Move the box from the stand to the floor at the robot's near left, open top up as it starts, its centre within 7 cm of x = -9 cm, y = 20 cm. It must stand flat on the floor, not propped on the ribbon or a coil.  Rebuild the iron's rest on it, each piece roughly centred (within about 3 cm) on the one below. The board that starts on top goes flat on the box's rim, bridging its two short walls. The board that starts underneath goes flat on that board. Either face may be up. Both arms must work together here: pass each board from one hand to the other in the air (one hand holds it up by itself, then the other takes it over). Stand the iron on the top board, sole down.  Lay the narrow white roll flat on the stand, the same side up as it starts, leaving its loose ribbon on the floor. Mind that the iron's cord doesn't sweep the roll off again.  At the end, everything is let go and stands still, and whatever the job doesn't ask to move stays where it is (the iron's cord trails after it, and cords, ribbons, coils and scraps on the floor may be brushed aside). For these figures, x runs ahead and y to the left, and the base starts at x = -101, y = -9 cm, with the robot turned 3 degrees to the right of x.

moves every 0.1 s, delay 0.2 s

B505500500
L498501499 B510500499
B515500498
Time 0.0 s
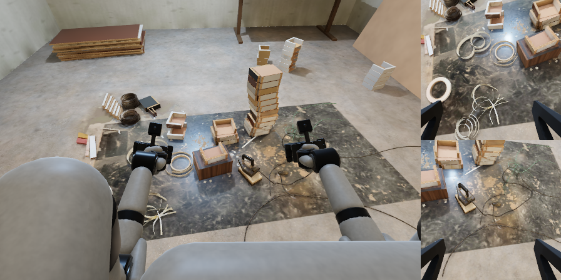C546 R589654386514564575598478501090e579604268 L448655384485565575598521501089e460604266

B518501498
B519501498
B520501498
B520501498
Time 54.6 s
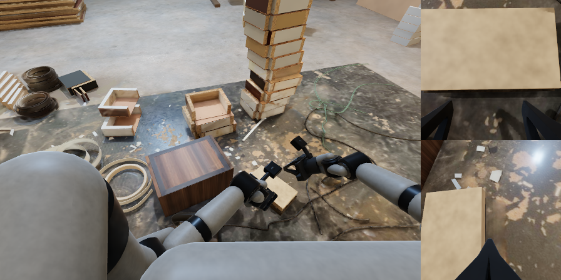C546 R569666365444573540574521564000e599579273 L544672343541584536565500424068e470603269

R498508499500499500500
R499509498 L501499502
R498508499
R498506500
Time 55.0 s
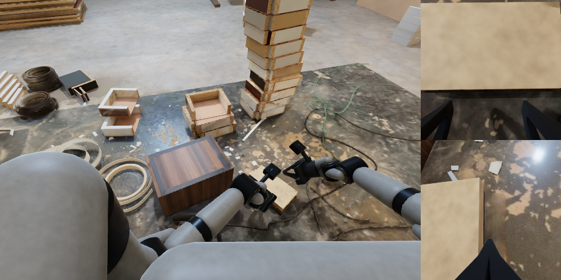C546 R569670364445573539574521564000e597581273 L544674343541584536566500424068e470603269

R498506499
R499504499
R498502499
R498501500
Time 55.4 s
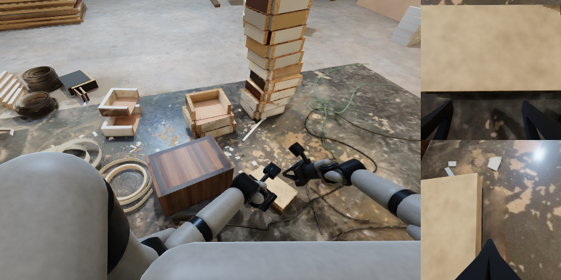C546 R569673364445574539573521564000e596582274 L544673343541584536566500425068e471603269

hold
hold
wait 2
R497507499 L500507500
R496513499501499500500 L501513501
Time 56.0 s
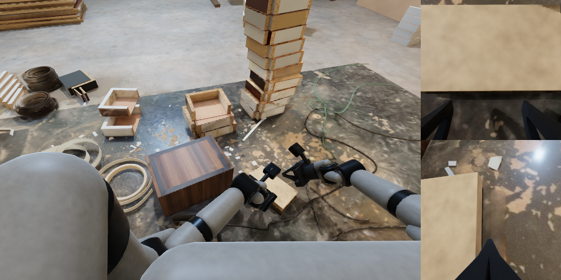C546 R569673364444573539573521565000e595583274 L544673343541584536566500425068e471603269

R493512496 L502512500
R491507495 L503506501
R494504495 L504502503
R493501496 L503502503
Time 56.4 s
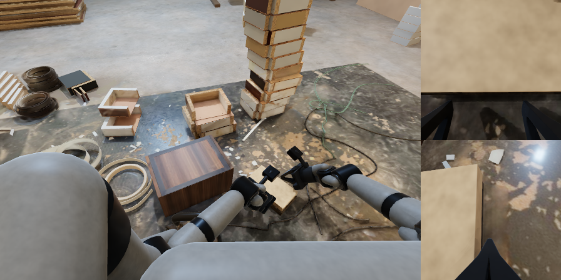C546 R568677363444573539573521565000e593584274 L545677343541584536566500425068e472603270

R494501495 L502502502
R493502494 L501500502
R494503492499500501500 L503496504502499499500
R490504491498498502500 L506492506502500498500
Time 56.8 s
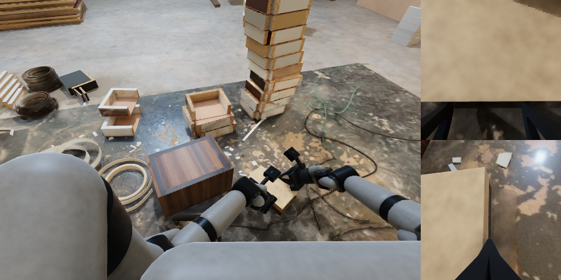C546 R565677363444572540573520566000e593585273 L546678343541584536566500425068e474603270

R488505489497497503500 L508490508503500497500
R485506487496497504500 L510488509503500497500
R483507485496496504500 L511485512504500496500
R480508483495496505500 L513482514505500496500
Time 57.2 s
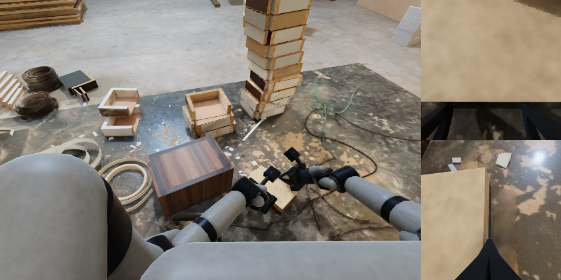C546 R565677363444572541573520566000e593585273 L546679343541584536566499425068e474603270

R480501482495496504500 L513476513505500496500
R480495483496496504500 L512470513504500496500
R481484484496496504500 L512458513504500496500
R484477484496497504500 L514448513504501496500
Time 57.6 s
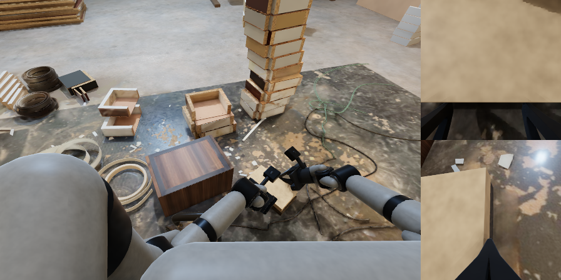C546 R564675362443572539572521566000e595584272 L545678343541584536566499425068e473603270

R485469485496497503500 L514440513505501496500
R484465485496497503500 L513437513505500495500
R484464484496497503500 L513437512505500495500
R485465483496497504500 L512438511505501496500
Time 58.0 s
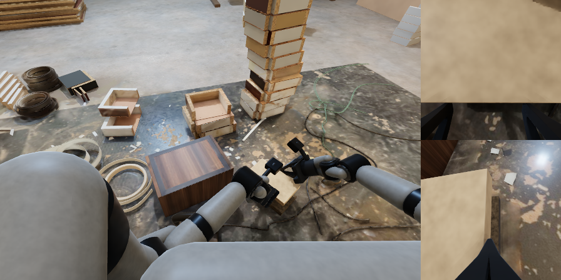C546 R564662362442571539571521567000e602577270 L545665343541584535567499425068e470603269

R482465483495497504500 L509439510505501497500
R479465483495497504500 L506440510505501497500
R467471484496497503500e506491497 L494447511505500496500
R455478484495496504500e500499500 L483454510505500496500
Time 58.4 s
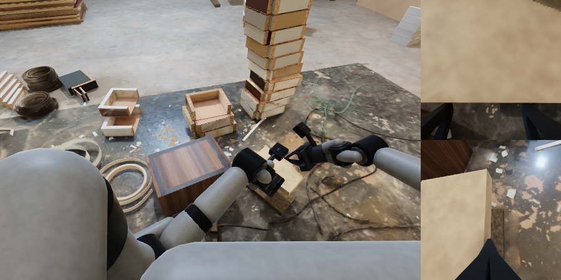C546 R564644362442571540572521566000e609568268 L545648343541584535567499425068e468602270

R445491483495496505500 L474469510504500497500
R442501483495496505500 L470479511504500498500
R450505483495496505500 L478485510504500498500
R449506483495496506500 L478486510504500498500
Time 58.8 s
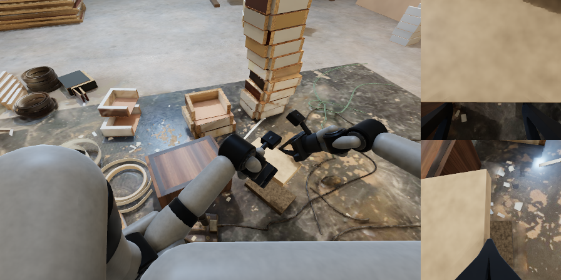C546 R554635363443572540572520566000e610566269 L535638344542583536567499425068e461601271

R445505484495496505500 L475485511504501497500
R449504483495495505500 L479485511505500497500e474490501
R449504483496495505500 L479486511505500498500
R446504484496495504500 L476484511505501497500
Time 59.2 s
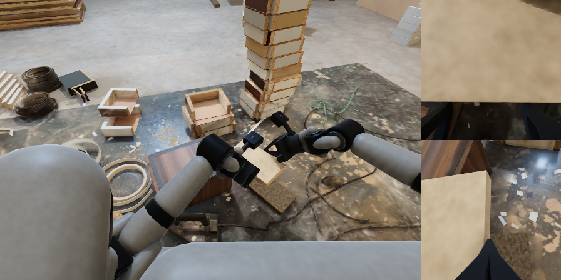C546 R542636363443572540572521566000e605571272 L523639344541584535567498426068e451599269

R450504484496495504500 L480485512505501497500
R450505483495495504500 L480485511505501497500
R448506482495495504500 L479485510505501497500
R452506482495495504500 L481486510505500497500
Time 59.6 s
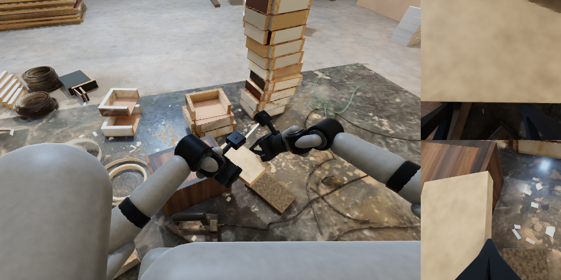C546 R531635364442571539572521566000e600575275 L512639345541584535567499426068e441595267

R451505481495495504500 L481488509505501497500
R447506482495495504500 L478487509504501497500
R452506481496495504500 L482487510504501498500
R460511481496495504500e481515502 L491493509505501497500e487489499
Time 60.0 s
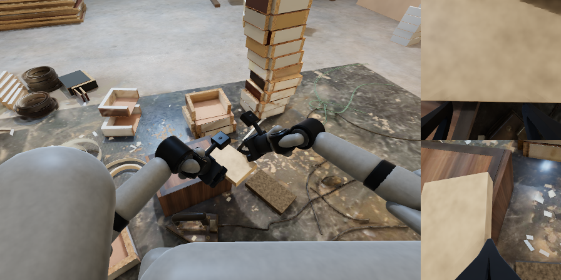C546 R519636364442572539572522566000e594579278 L501640345541584536567499426068e433592263

R463518481496495503500 L495498509505501496500e489491499
R467521479495495504500 L499502507503501497500
R473517480495495505500 L505500508504501497500
R478513480495495505500 L510496509505501497500
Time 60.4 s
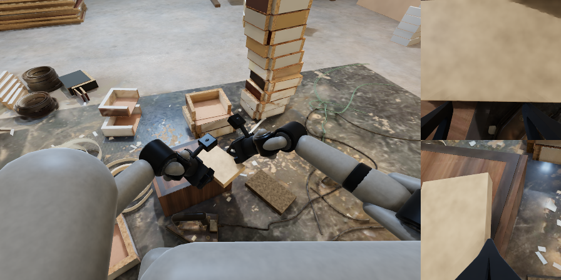C546 R512640365443572539572521566000e587583280 L493643346541584536567499426068e428588261

R478512480495495504500 L511495508504501497500
R483509483497496503500 L508496506502501498500
R487506486498497502500 L506496504501501499500
R492505490498499500500 L503496503501500500500
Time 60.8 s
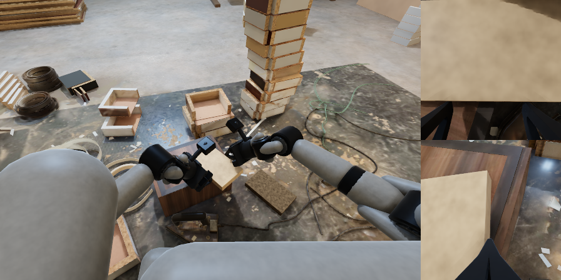C546 R511643365443572539572521566000e586584281 L492646346542583537567499426068e427588261

R497504494499500499500 L501497502501500500500
R500504497 L500498500
R503502500500500499500 L498499499500500501500
R504501502 L497499499
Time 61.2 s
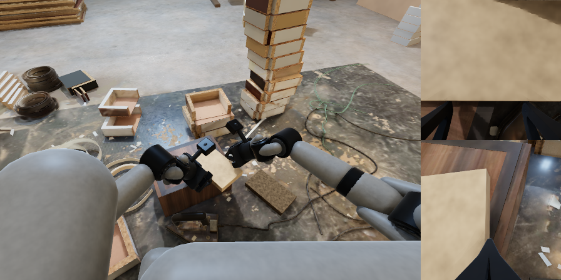C546 R511645365444572540572520566000e585584280 L492647346541584536567499426068e428588261

R505501503 L498499498
R506502503 L498499498
R506500505 L497499497
R507499506 L496500496
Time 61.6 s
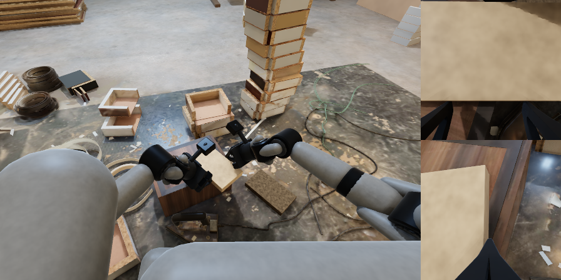C546 R512646364443573538572521566000e585584280 L492646346541583537567499426068e427588261

R508498508 L497500496
R505498505 L498500497
R503498504 L500500498
R502498502
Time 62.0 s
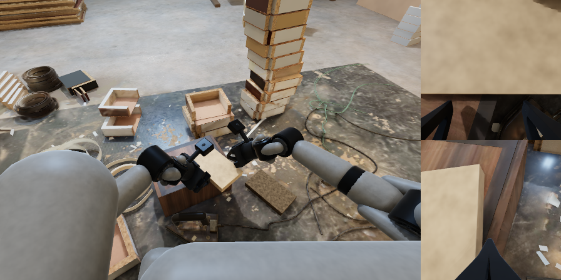C546 R513646366443573538572521566000e585584281 L490646345540584537567500426068e426588260

R502498502
R501498502
R501498502
R502499501
R502499501
R501499502
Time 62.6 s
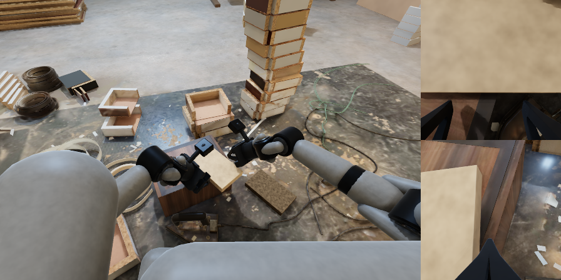C546 R513646366443573538572521566000e585584281 L490646345541584536567500426068e426588260

R501498502
R502499501
R502498501
R501498501
R501498501
R501498501
R501499501
R501499501
R500498501
R501498501
R501498501
R501498501
R500498501
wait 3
R510496497502502505514 L498491498500496495500
R519493492503505511507 L497482497501492490500
R528497485500507515510 L495483497500489487500
R530505477497507516500 L497489494497489485500
R524506474495506517514 L498492496496490483500
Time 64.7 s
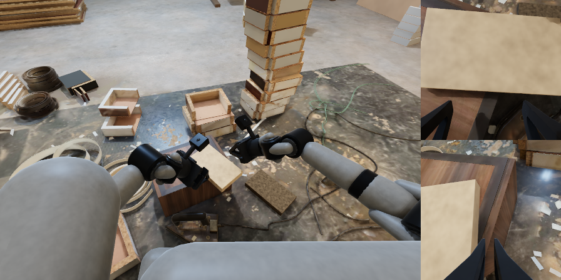C546 R516641368439566544572523565009e589584278 L490641346544580540571496430068e426589257

R518505474493505518511 L499492499497490483500e505510483
R512506474491504518518 L499495500497490483500e506509484
R510507474490503517513 L498496501496490483500
R508507474490503517520 L497497502496490483500
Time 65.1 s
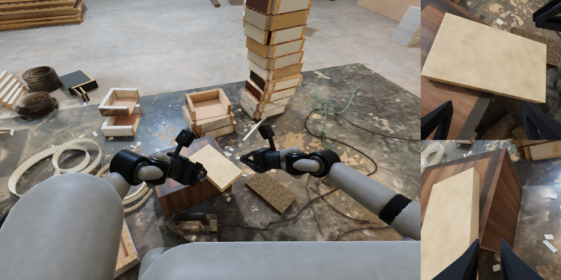C546 R526641359427551546568546556023e598586265 L488635345556569545578475442068e428594248

R507506475490503517514 L498498501496491482500
R506507477489502517518 L498498502496491482500
R505507479488502517511 L497498502496490482500
R504507484487501516513 L498498503496490482500
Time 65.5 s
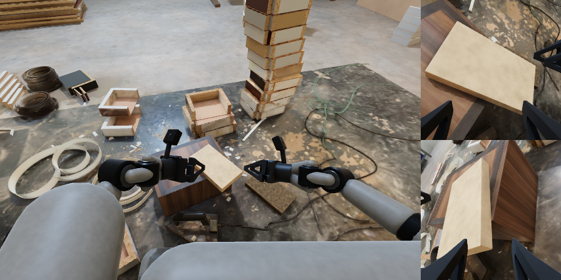C546 R528643350418538543556568547047e601586257 L486633346564557551576454454068e432598242

R505509485487500515507 L498499503496491482500
R502507489486499515507 L498498503496491482500e515509493
R500504492486499515500 L497497504496491482500
R497503496486498516500e489509509 L496498503496491482500
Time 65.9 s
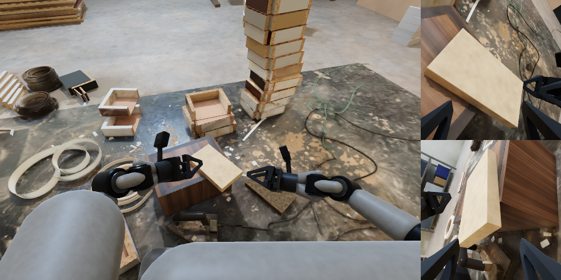C546 R530645344411526539540586533061e602587255 L486631347570544557568434467068e439603239

R495498502488497516500 L495499504496490483500
R495498504488498515500 L496498504496490482500
R494498504487497515500 L496498504495490482500
R494498503488497515500 L495499504495490483500
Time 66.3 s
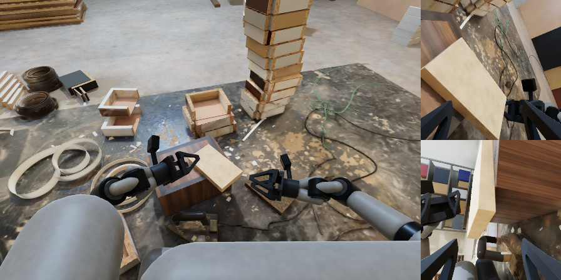C546 R530647341407516532523596518063e599589258 L485629349572531562555420476068e444606236

R494499503489497513500 L496499504496490483500
R494499501494498507500 L496500503496491482500
R495499500498499503500 L496500503496491482500
R496499499 L495499504495490483500
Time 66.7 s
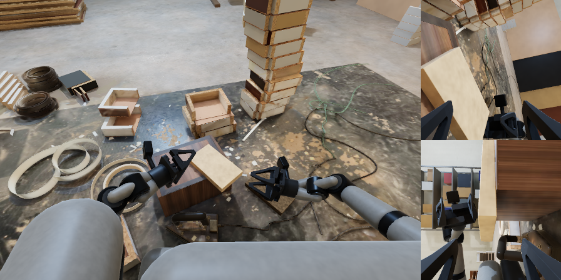C546 R530647343404503528503600502063e593590266 L483627351569517570536408487068e452609235

R497499499 L496498504495490483500
R497499499 L495499504496491483496
R497500499 L495500503497491484500
R497500499 L496502502498494491500
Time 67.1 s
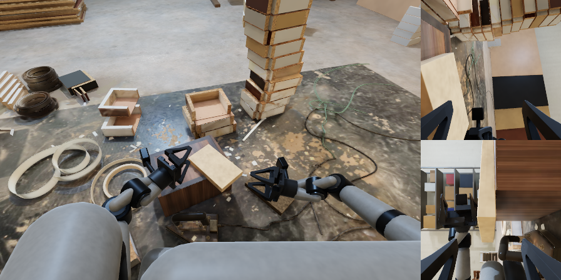C546 R529647343404501528501600500063e592590267 L482625352562504579511401496068e462612234

R497499499 L498502500499498497500
R497499499 L499502500
R498500498 L499502500
R498500499 L499503500
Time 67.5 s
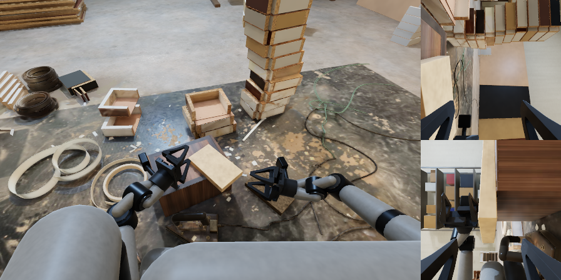C546 R529647343404501528501600500063e592590267 L481625353557499582501400499065e466612234

R498500498 L499503500
R498500498 L499503500
R498500498 L499502499
R498501498 L499502499
R499501498
R499501498
R498501498
R498501498
R498500498
R498500498
R498501498
R499501498
R499501498
R498501498
R498501498
R498501498
R498500498
R498500498
R499501498
R499501498
R488502500499499500500
R478502502
R469500504499498501500
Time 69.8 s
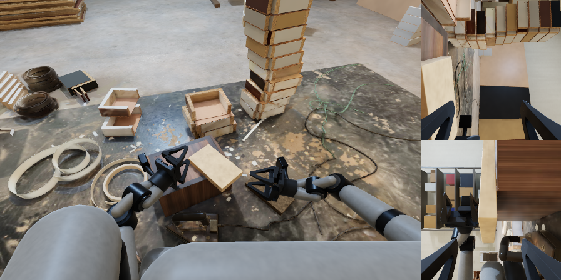C546 R529647343404501528501600500063e591591268 L480625353557500582500400499065e466612234

R468501505
R472501506
R475501505
R486501503499499499460
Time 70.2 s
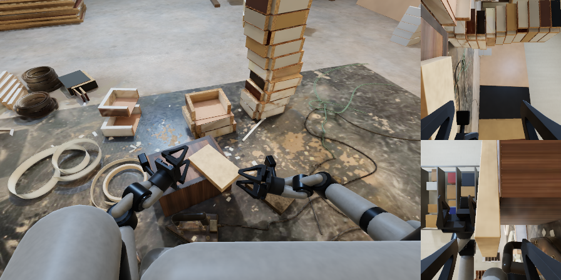C546 R520647345404500527500600500064e587593270 L480625353557500582501400499065e466612234

R495501502499499499460
R500502501500500499460
R499502499500500500471
R499502498500500500480
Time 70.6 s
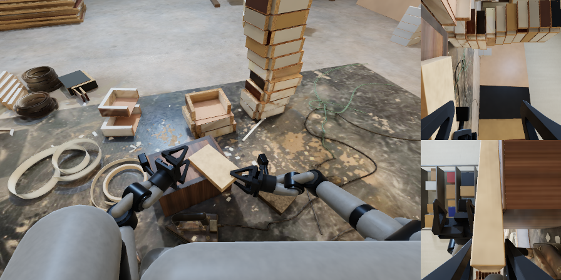C546 R514647346403500526500600499030e584593271 L480625353557500582500400499065e466612234

R499502499500500499480
R499502499499500499480
R500492499
R500482499
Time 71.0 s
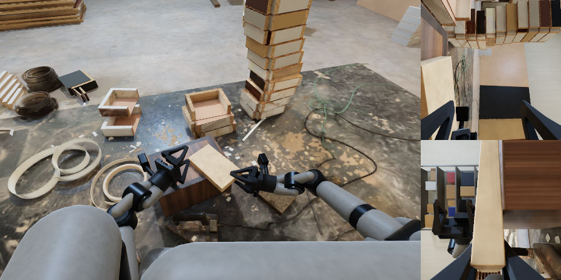C546 R514646346403500526500600499022e584593271 L480625353557500582500400499065e466612234

R496470503500503501490
R493468507500506501490
R490465513501510502490
R488466515500512502490e496514479
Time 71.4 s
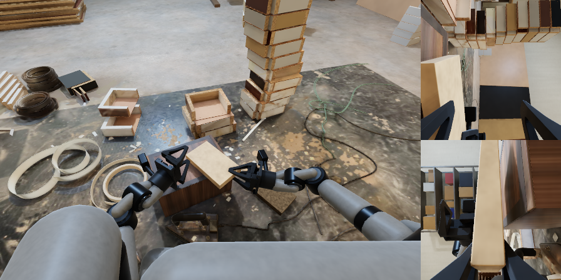C546 R512640347404503528502600498022e587594268 L480625353557500582500400499065e466612234

R488470513500511502490e493514482
R487474511500510502490
R490483506500506503490
R495490502500502503490
